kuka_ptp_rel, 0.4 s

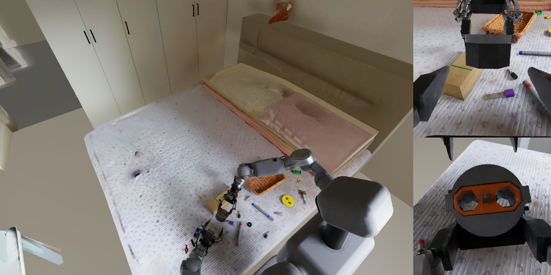R joints 15 65 -80 65 52 18 -53, 454 100 196, -28 78 -56, 90 41 11, 64. L joints -9 -17 89 -95 -55 -39 22, 416 180 225, 42 -86 -28, -91 -41 -11, 83. Camera 41 520 1495, 56 -40 -73, -58 -81 0

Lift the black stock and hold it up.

R: PTP_REL {A1 0.01, A2 -0.01, A3 0.05, A4 0.00, A5 0.02, A6 -0.03, A7 -0.04}
R: GRIP(43.9)
L: PTP_REL {A1 4.57, A2 -0.16, A3 -5.61, A4 -0.21, A5 1.00, A6 1.65, A7 0.05}
L: GRIP(83.7)
